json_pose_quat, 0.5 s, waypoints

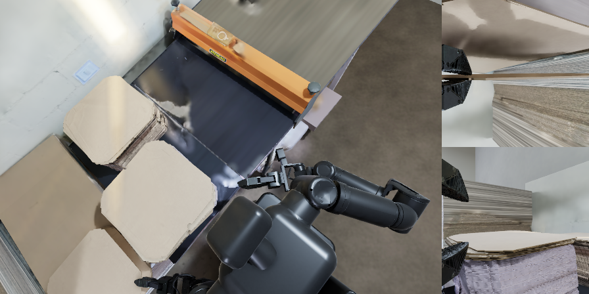R 208 -110 311, 66 75 0, 0 0 -100, 59. L 307 521 109, 79 61 -5, 4 3 100, 4. Camera 75 -52 1259, 30 -13 -95, -74 -66 -14
{"right": {"position": [0.208, -0.110, 0.311], "rotation": [0.661, -0.661, 0.253, -0.249], "gripper": 0.059}, "left": {"position": [0.307, 0.521, 0.109], "rotation": [0.305, 0.321, 0.648, 0.619], "gripper": 0.004}}

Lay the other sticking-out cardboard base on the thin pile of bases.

{"right": {"rotation": [0.662, -0.660, 0.252, -0.250], "gripper": 0.060}, "left": {"position": [0.310, 0.521, 0.056], "rotation": [0.302, 0.329, 0.657, 0.608], "gripper": 0.017}}
